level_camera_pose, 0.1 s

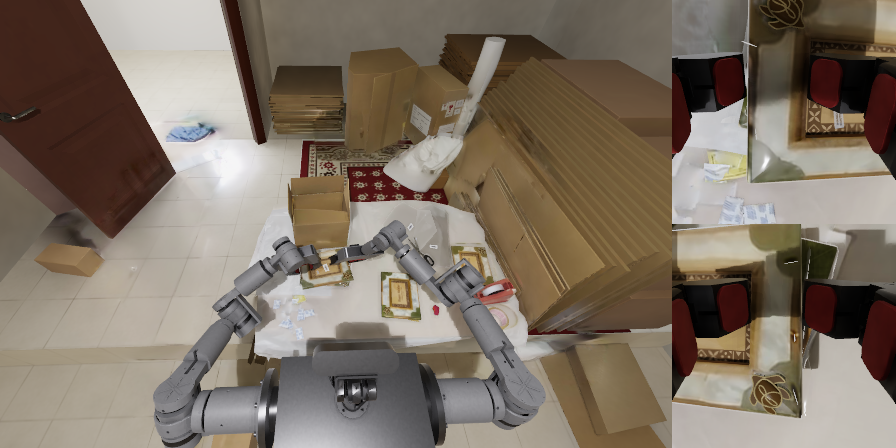R 66 1169 736, -23 89 39, 96 15 24, 21. L -129 1178 690, 10 94 34, 97 -17 18, 30. Camera 1256, 1 77 64, 100 -2 0
R517792434477589539596515524021 L468794423510594534597483518030

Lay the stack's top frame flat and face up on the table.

R516792434477589539596515524011 L468794423510594534597483518021
